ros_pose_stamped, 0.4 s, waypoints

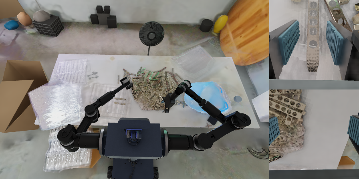R 348 -262 153, -1 18 -98, -100 -8 0, 83. L 677 89 33, 60 11 -79, 18 -98 1, 35. Camera -132 5 1381, 47 0 -88, 2 -100 1
right_pose: {position: {x: 0.3480, y: -0.2619, z: 0.1528}, orientation: {x: -0.732, y: 0.675, z: 0.067, w: 0.062}}
right_gripper: {position: 0.0831}
left_pose: {position: {x: 0.6766, y: 0.0887, z: 0.0327}, orientation: {x: -0.943, y: -0.087, z: -0.321, w: 0.026}}
left_gripper: {position: 0.0347}

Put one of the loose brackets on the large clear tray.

right_pose: {position: {x: 0.3480, y: -0.2620, z: 0.1523}, orientation: {x: -0.734, y: 0.672, z: 0.069, w: 0.062}}
right_gripper: {position: 0.0844}
left_pose: {position: {x: 0.6782, y: 0.0884, z: 0.0238}, orientation: {x: -0.943, y: -0.086, z: -0.321, w: 0.027}}
left_gripper: {position: 0.0240}
